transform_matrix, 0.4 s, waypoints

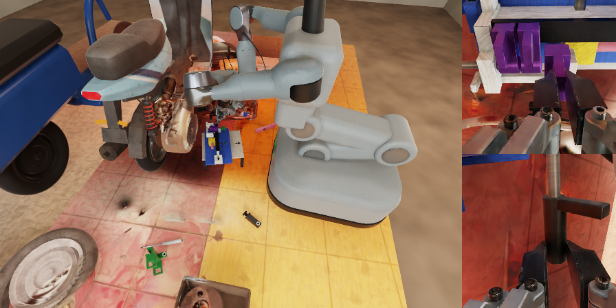R 462 -185 173, 73 21 -65, 61 21 76, 15. L 386 -48 228, 25 9 -96, -34 94 0, 7. Camera 63 880 1126, 16 -63 -76, -97 -25 0
right matrix: -0.295 0.611 0.734 0.462 0.955 0.211 0.208 -0.185 -0.028 0.763 -0.646 0.173; gripper: 0.015
left matrix: -0.909 -0.336 0.247 0.386 -0.323 0.942 0.093 -0.048 -0.264 0.005 -0.964 0.228; gripper: 0.007

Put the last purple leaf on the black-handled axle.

right matrix: -0.298 0.606 0.737 0.462 0.954 0.211 0.212 -0.185 -0.027 0.767 -0.641 0.173; gripper: 0.000
left matrix: -0.910 -0.334 0.247 0.384 -0.320 0.943 0.093 -0.048 -0.264 0.006 -0.965 0.218; gripper: 0.000
